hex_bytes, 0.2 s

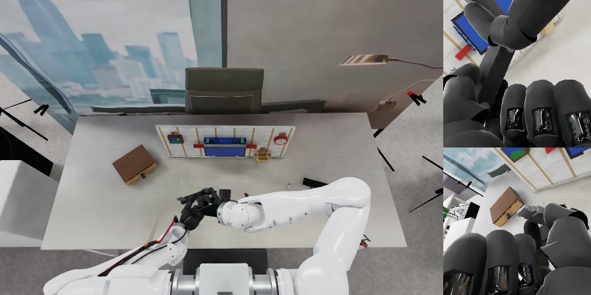R -76 1002 314, -6 46 88, 94 -28 21, 14, tips -13 -135 190, -5 -155 188, -19 -118 105, -9 -115 98, 5 -116 88. L -122 1060 313, 23 -21 95, 28 95 14, 28, tips -20 137 200, -14 167 193, -13 122 113, 1 121 103, 13 122 91. Camera 1233, -1 89 45, 100 2 0

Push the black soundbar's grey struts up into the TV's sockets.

80A803802800800800FFF8008008008008008008008008008008008008008008007FC8057F9800800800AD6800800800800800800800800800800800800800800800
